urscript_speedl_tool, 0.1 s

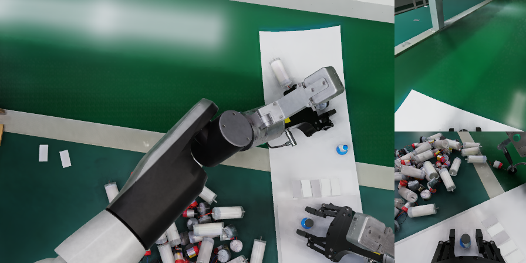R 191 921 23, -76 57 33, 40 0 92, 34. L 219 928 232, 74 57 36, 44 0 -90, 35. Camera 955, 0 98 19, 100 0 0

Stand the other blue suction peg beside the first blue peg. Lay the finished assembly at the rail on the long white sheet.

speedl(in_tool([0.050, 0.002, -0.099, 0.00, 0.00, 0.00]), a=5) # right
rq_move(127) # right
speedl(in_tool([0.042, 0.018, -0.079, 0.00, 0.00, 0.00]), a=5) # left
rq_move(123) # left
